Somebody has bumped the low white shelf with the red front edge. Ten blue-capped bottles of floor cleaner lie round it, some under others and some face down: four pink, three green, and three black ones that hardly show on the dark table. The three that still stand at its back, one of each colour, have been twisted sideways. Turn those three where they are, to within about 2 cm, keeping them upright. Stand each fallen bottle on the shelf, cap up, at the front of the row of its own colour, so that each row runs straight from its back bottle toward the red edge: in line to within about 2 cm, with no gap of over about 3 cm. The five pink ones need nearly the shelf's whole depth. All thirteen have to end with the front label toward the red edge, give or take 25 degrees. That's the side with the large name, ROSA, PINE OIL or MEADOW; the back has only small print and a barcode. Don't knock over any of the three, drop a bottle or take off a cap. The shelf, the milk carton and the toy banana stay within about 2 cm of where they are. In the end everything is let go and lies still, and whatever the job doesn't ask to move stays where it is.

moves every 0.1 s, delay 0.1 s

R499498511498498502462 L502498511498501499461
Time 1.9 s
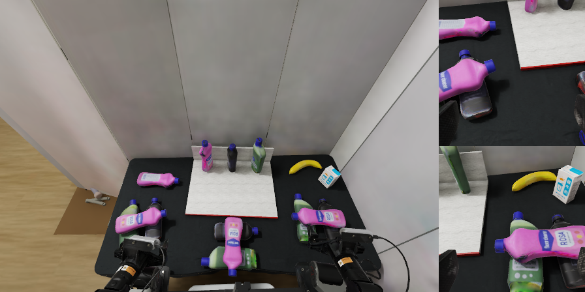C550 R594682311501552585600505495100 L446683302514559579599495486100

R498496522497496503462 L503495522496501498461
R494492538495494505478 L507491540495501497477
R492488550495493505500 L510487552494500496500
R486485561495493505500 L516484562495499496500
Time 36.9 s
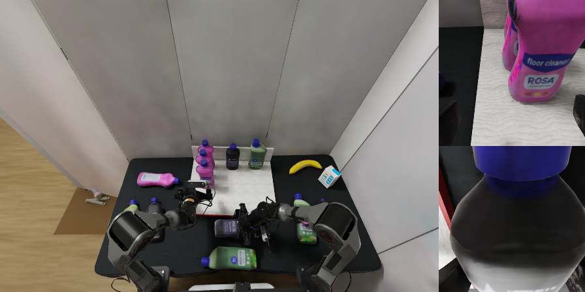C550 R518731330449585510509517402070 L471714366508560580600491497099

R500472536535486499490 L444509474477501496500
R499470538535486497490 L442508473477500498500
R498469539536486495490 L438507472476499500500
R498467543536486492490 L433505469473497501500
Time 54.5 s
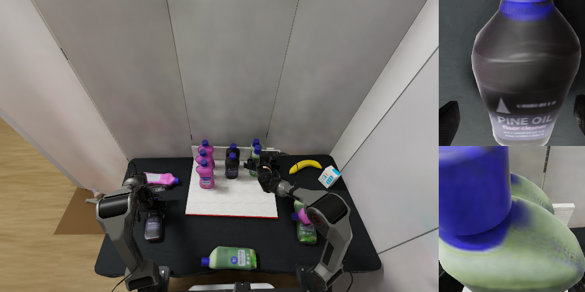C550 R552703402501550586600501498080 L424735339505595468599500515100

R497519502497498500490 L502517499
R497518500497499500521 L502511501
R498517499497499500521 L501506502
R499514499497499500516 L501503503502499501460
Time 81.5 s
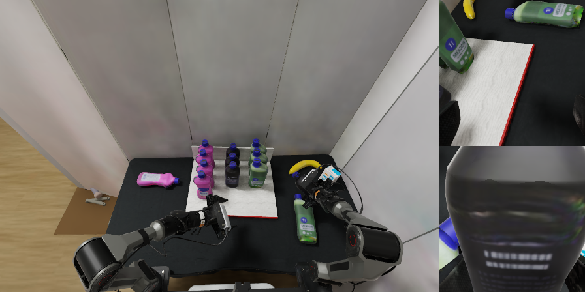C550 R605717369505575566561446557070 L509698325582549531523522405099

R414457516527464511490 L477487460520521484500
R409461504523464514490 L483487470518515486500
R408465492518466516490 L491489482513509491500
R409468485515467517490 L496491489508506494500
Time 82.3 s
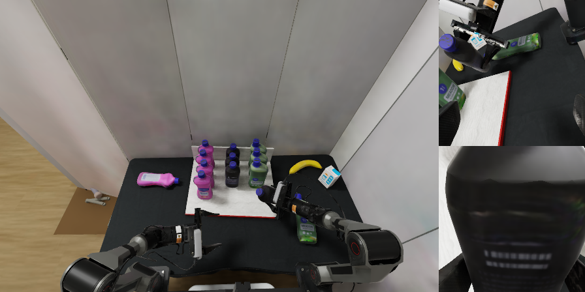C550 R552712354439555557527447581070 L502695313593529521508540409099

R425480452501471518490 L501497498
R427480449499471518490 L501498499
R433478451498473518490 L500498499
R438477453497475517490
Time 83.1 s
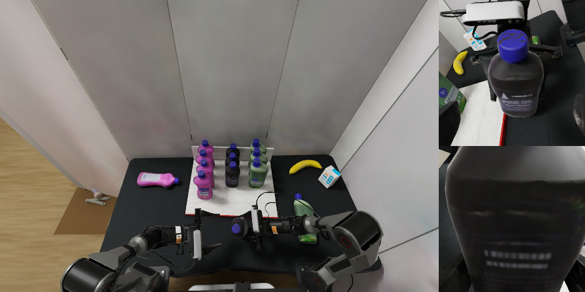C550 R520714320412546508489463592070 L502695312594528520508541409099

R480473500502496512490
R484473506503499511490
R486473509504500511490
R487473509504500511490
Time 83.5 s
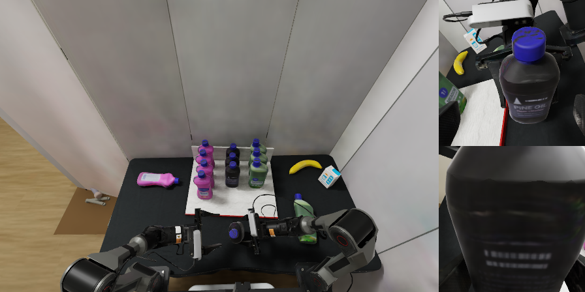C550 R518714318411545504486464592070 L502695312594528520508541409099

R488473510504500510490
R488473510504500510490
R490476508504500509490
R493483504503500507490
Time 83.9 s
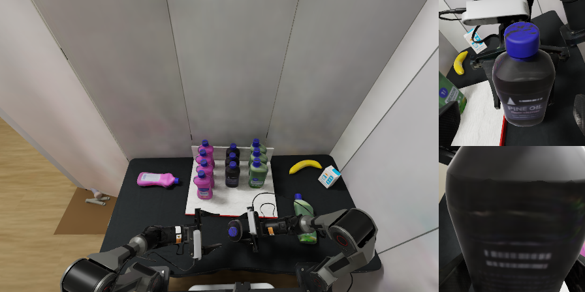C550 R515710320408540505488462592070 L502695312594528520508541409099

R497490501502500504490
R499495500
hold
hold
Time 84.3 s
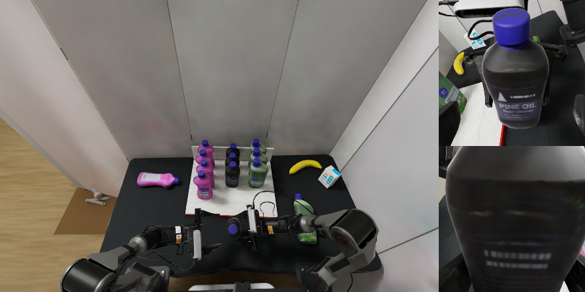C550 R514708320407536506490461591070 L502695312594528520508541409099

hold
hold
L515504504498501501500
L530508508496503501500
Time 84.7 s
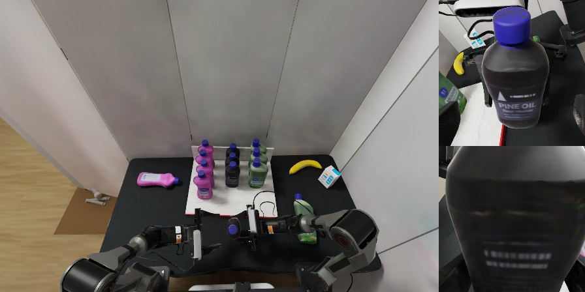C550 R514708320407536506490460591070 L503695312594527520507540409099

L535510511497503501500
L532510512
L527509510
L524509508
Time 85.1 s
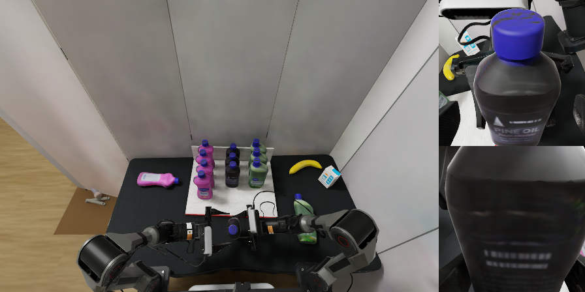C550 R514708320407536506490460591070 L513697315595528516505536407099

L517508507
L512506505
L507504504
L505504503
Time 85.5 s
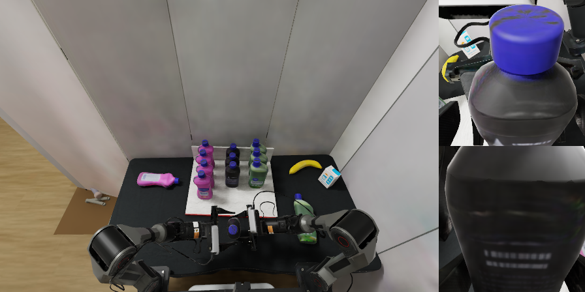C550 R514708320407536506490460591070 L517698316595528516505536407099

L503504503501500502460
L503504502501500502460
L503504502501500502460
L503503504501500501460
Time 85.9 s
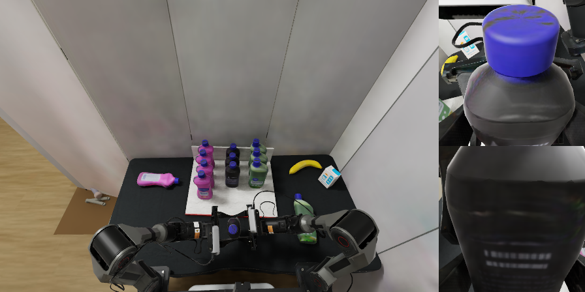C550 R514708321407536506490460591070 L517699315595528516505536407072

L502503503501500501460
L502502503501500501460
R499499498 L501501502
R499499498
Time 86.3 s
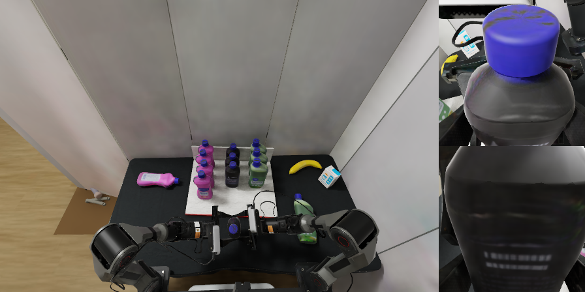C550 R515708321407537507491460591070 L517699316594529516505536407072

R499499498500499500531
R498500498500499500531 L500499501
R499502498500499500524 L500498500
R504513502498502495505 L503486498502501495490
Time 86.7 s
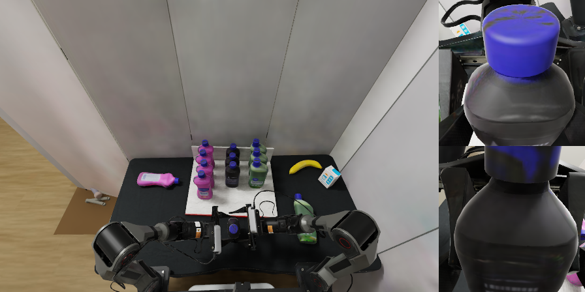C550 R513703320405530504490458590099 L516704317592536518504535407072

R507519504497503492500 L505481496502502492490
R507523505497503491500 L505481496502502492490
R520519504497503491500 L502479496502502492490
R533514502497503491500 L499479496502502492490
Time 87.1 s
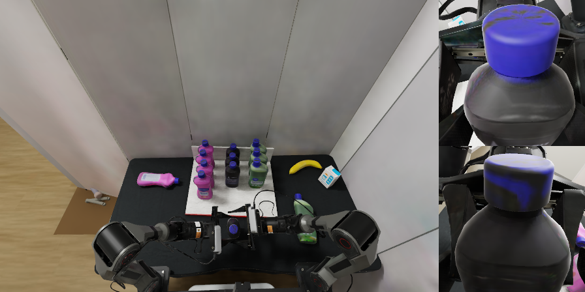C550 R513703319405530504490457590100 L516703317592535518504536407072

R545513502495509490500 L490478495501502493490
R550514502492514489500 L481477493501502493490
R549526508486527485500 L485480502498493492490
R548537517481539482500 L493483511496485491490
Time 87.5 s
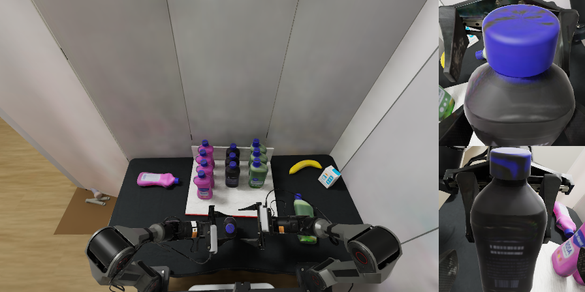C550 R525698320406531513499459591100 L512701317592533519506536407072

R554547525477547480500 L501486527493475490490
R561549530474551480500 L505487540493468490490
R567549530471551481500 L505489550493464490490
R571548526469550481500 L504491554492462490490
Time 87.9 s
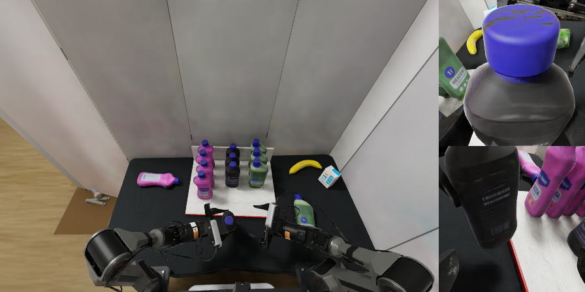C550 R537705329426548546539475589100 L513701326584531544537526411072

R575545521466548481500 L504489557493461490490
R575538517465546482500 L505486557494461490490
R576533512463543483500 L504486556495461490490
R575530505460539485500 L503487555495460490490
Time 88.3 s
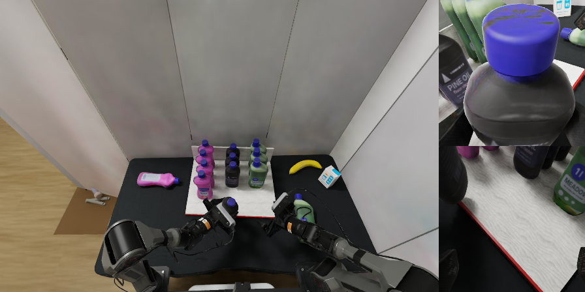C550 R557711339460571558577491563100 L514703344559535573573514434072

R574530498456536489500 L502490551495461491490
R572530493453534492500 L501491549495462492490
R569529488451531496500 L499492542497465493490
R565526484451530500500 L498493537498469494490
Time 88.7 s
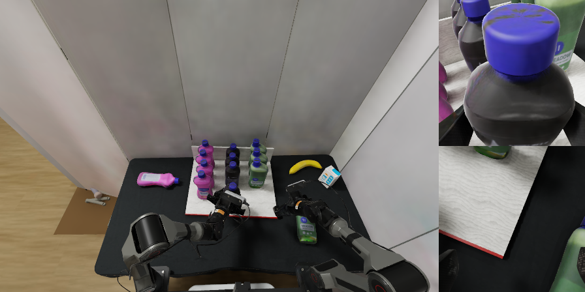C550 R579714347487592538596502528100 L516706360526541587595504470072

R555525480454526504500 L497494529499474496490
R545524477457523507500 L497494524499478496490
R532523475462518509500 L497490516501487498490
R522520474467515509500 L497486509503494499490
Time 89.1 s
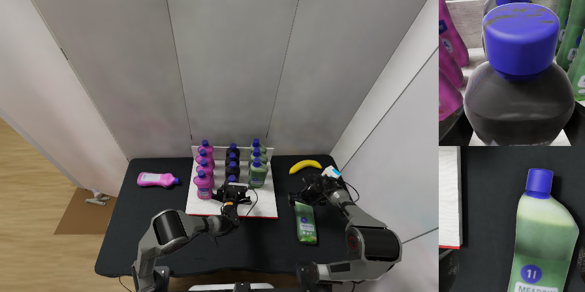C550 R596718350489599507599511497100 L516710367504546588600501495072

R512516474474509508500 L498483506505498499490
R505513474479506507500 L499481506506499499490
R500510474483503505500 L499481507506499498490
R498508474485502504500 L500481506506499498490
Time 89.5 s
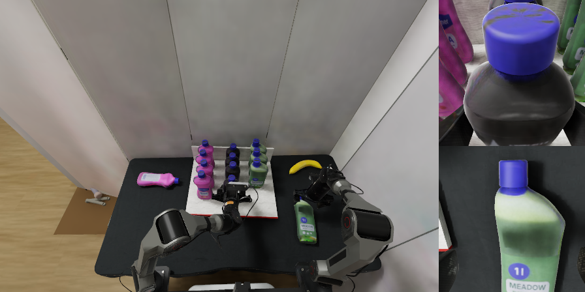C550 R599721350485599497598514488100 L515710367502546589600501497072

R498508475486501504500 L500483505505500498490
R498508475486501504500 L501486504504500498490
R498508475486501503500 L501490503
R498505478488501503500 L500494502
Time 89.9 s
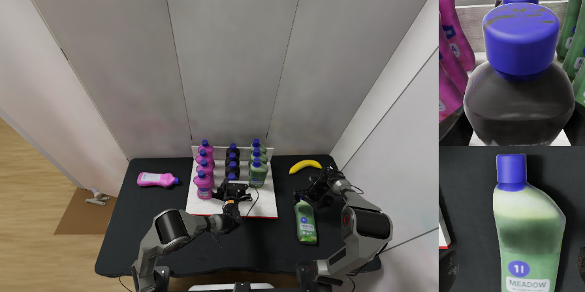C550 R599722348484598493598515486100 L516706368503543590600501497072

R498503483491500502500 L499497501
R499502488494500501500
R499501493
R500501496
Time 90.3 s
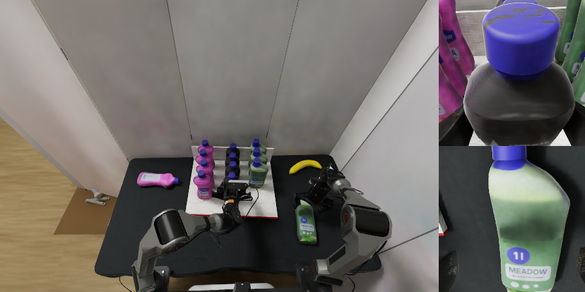C550 R599722345482597486598516485100 L516706368503542591600500497072

R500501498
hold
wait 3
R501516495493498496500 L502504505
R502531492485496491500 L503508511
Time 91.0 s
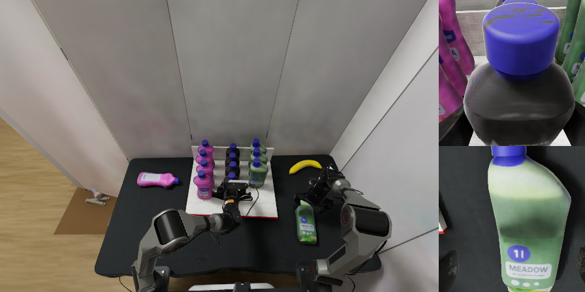C550 R599724344483597484598515484100 L516705369503542591600500497072

R502537491485496491500 L505510516
R502533494489496492500 L507514518498501499490
R502525498496497495500 L507517512
R501522499500498497500 L507519506
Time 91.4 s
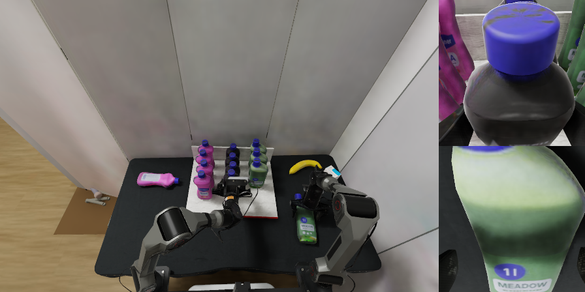C550 R599735340492594467599504487100 L516707374502542591600498498072

R500516500 L506519501
R500512500 L506519499
R500507502 L505517499497501501529
R500504503 L504515499497501501529
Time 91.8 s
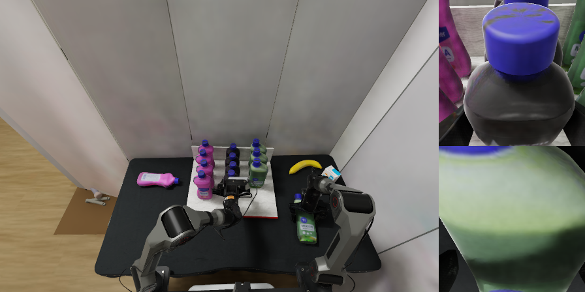C550 R599740339493594467599503487100 L516711375503542591600498498077

R500502503502499499460 L503512499497501501523
R500501503502499499460 L501518496496501502500
R500501503502499500460 L500521495494501502500
R499501503502499500460 L499521495494501502500
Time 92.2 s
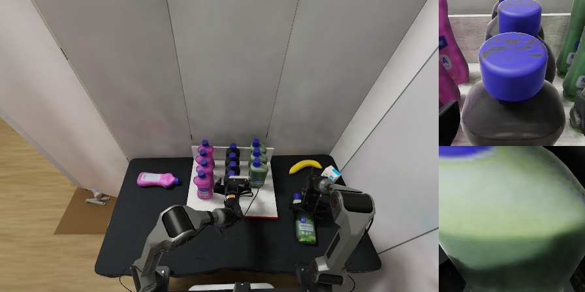C550 R600740339493594467599502487078 L517708376503539592600497498099

R499500503501499500460 L500522494494501502500
R499500502501500500460 L500521495494501502500
L499519495495501502500
L499515496496500502500
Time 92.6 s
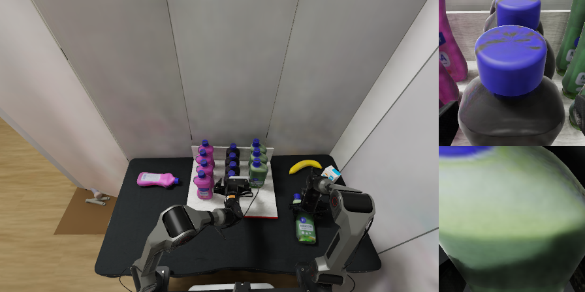C550 R600740339494594467599502487078 L518710376504541591600497497099

R499496502 L498507487
R499491502 L497500478
R500478501 L497494465
R501465502 L497484458
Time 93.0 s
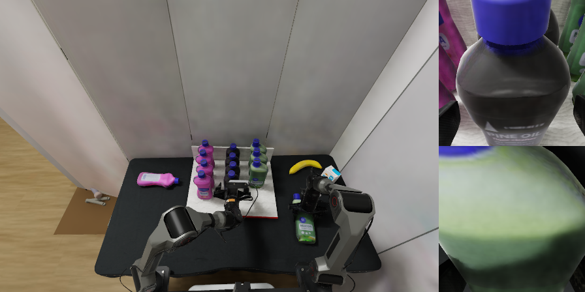C550 R599739339494594468599502488078 L517714369503546589600500497099

R494456506511500503490 L495467463503511503500
R487454510520498506490 L492454469504521506500
R478457515529497508490 L488438483506533511500
R472461519534497509490 L487429493508541514500
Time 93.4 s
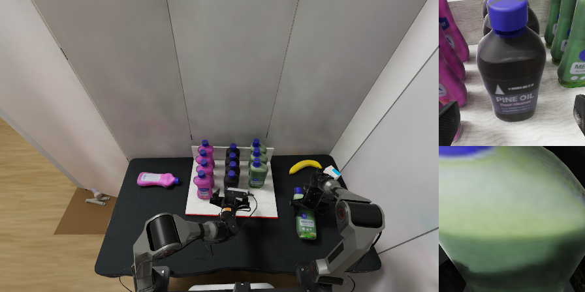C550 R596728342490598486599508491078 L514702358517545588597505478099

R468463523537497509490 L475432504509542515500
R466462528538497509490 L466439509509540516500
R464461532540498508490 L455456509504533517500
R463460534541498508490 L448468508501528519500
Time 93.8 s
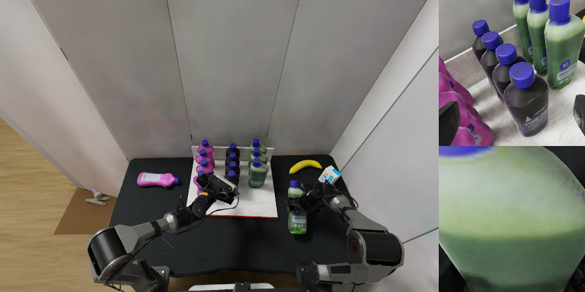C550 R585719346480595522598521501078 L502683361546545576578521440099

R462459535542499507490 L440478508496523522500
R461457537543500507490 L431483510493519525500
R460457538543502504490 L423494512490516528500
R460456538543505502490 L420501513489515529500
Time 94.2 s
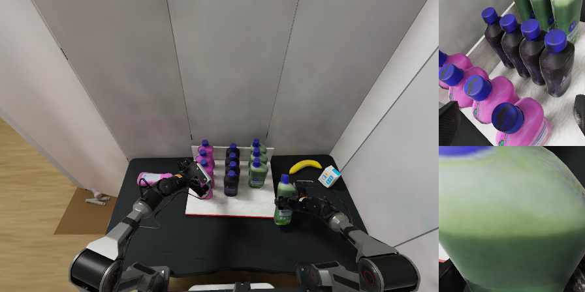C550 R570713353471578556596525515078 L479677365549563561555532423099

R461460536539509499490 L423518519488513530500
R465465534535513494490 L426531523487512531500
R472475531529518490490 L429541527488511531500
R474480528526519489490 L432544530488511530500
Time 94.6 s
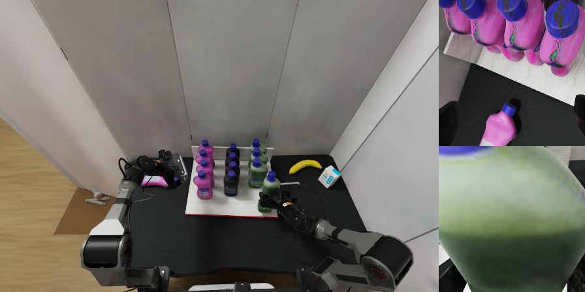C550 R555709359479556580598514516078 L453685372531585543532534412099

R478481525523518491490 L435547531489511529500
R482481523521515494490 L436548532489511529500
R488481519517512497490 L439549531490511528500
R492481516514510499490 L442550531490511527500
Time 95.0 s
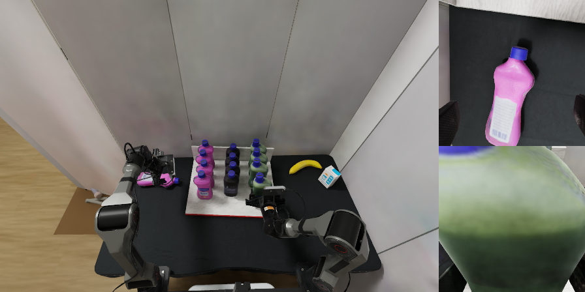C550 R548711364497543590600499504078 L432703382507596528511527404099

R495479513511507501490 L450545526491510525500
R497478511509504503490 L458540522492510522500
R498478510508503504490 L467532518494509518500
R498479510508502504490 L474526516495508516500
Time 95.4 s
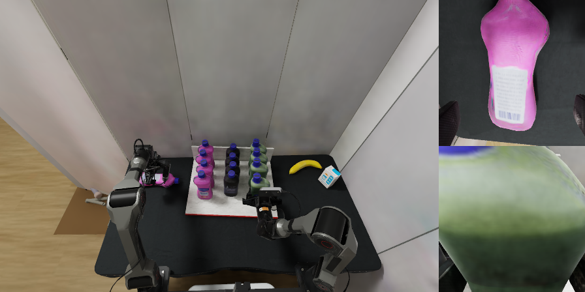C550 R548711364501541591600497500078 L417719388485598516496515401099

R498479510508502503490 L484514511498505510500
R498479510507502503490 L492503508500503506500
R498481508506502503490 L498497507502502503500
R498487505504501502490 L501495507
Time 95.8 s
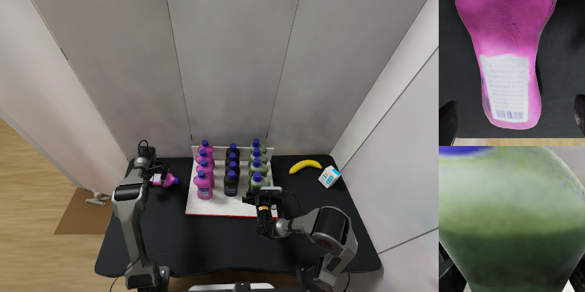C550 R547708366502537593600499498078 L413723390478597512491511401099

R499492503503500501490 L501496506
R500495502 L501496506
R500497501 L501497505
L501498503
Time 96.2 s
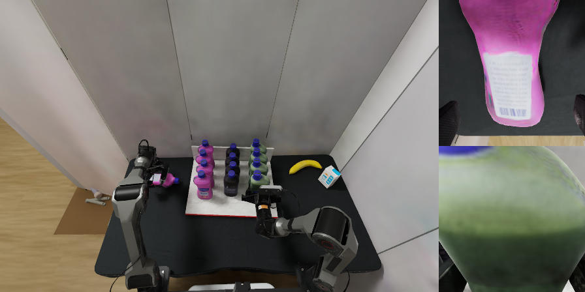C550 R547706367502535594600500498078 L413723390478596514490512401099

L501499502
hold
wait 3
R503504505499500501490 L500515503494498500500
R505508510498500502490 L501530506488496501500
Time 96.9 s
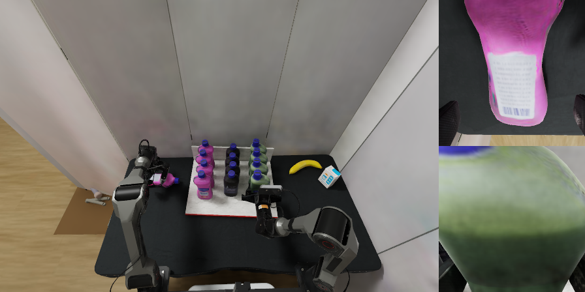C550 R547706367502534594600500498078 L413723392477596515490513401099

R506512514497500502490 L500536503486495501500
R505515514496500502490 L499535496488496501500
R502517511496499502490 L496528494492498501500
R500518507497499501490 L494523496496499501500
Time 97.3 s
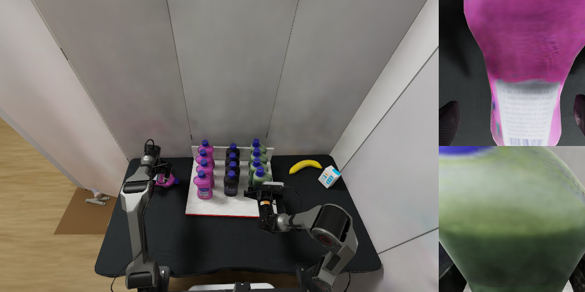C550 R550708372502536593600503497078 L413735394476597503494502400099

R498518503497499500490 L495516496
R497518500497499500490 L495510498
R498516499497500500523 L496507497
R499513499497500500523 L496505496
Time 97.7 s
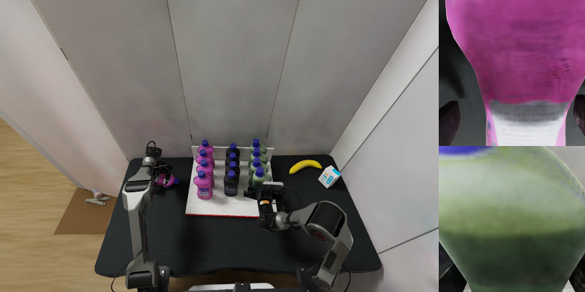C550 R549712373501537593600504498082 L413738394476597502494501400099

R500510499498500499518 L497505495498499500460
R501517496495500499500 L497504495498499500460
R501521494493500498500 L497504495498499500460
R501522494492499498500 L497504496498500500460
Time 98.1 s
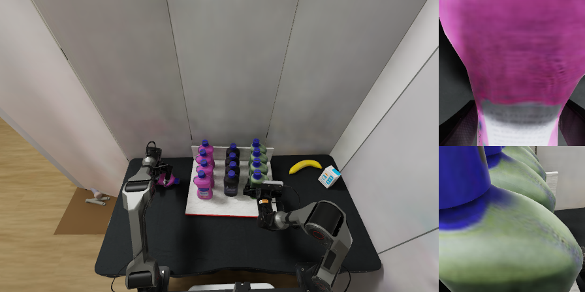C550 R549709374501532595600505497099 L413738394475597502494500400066

R501523494492499498500 L498504496499500500460
R501522494492499498500 L499503497499500500460
R501517495494500499500 L499503497
R502511496496500499500 L499503497
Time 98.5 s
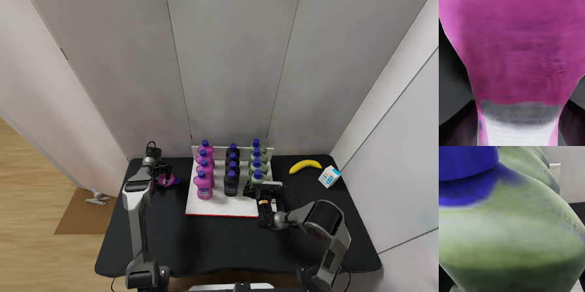C550 R548712374500536593600504498099 L413738394475597502494500400066

R502505489 L499498497
R501500482 L499492497
R499493470 L498478497500500507490
R498486461 L498463498501499515490
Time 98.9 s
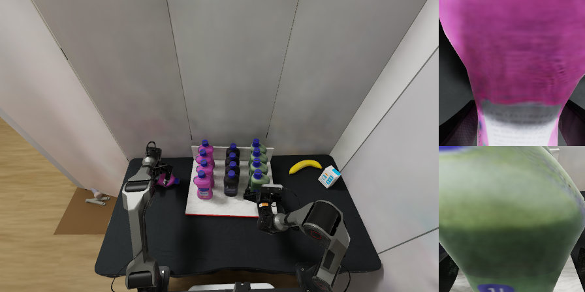C550 R549715368501540592600503498099 L412738394475597502494500400066

R497482459503491500500 L500462493507499514490
R496481461504482500500 L504462491513501509490
R491482465505470499500 L509466490520502502490
R483481469506461500500 L512469492524503498490
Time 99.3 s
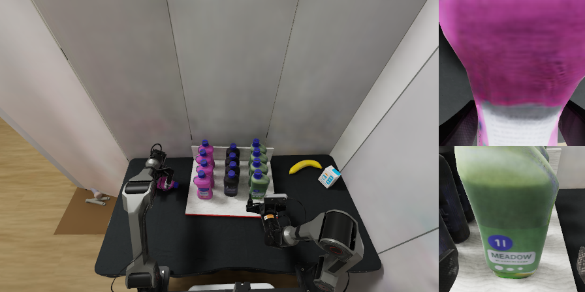C550 R550710355487538591599501514099 L413734386464593503494501400066

R475483471507458499500 L515472490526505496490
R472483473507459498500 L518474488527505495490
R471483475507462498500 L522476484527506492490
R472483476507464497500 L525476481528507490490
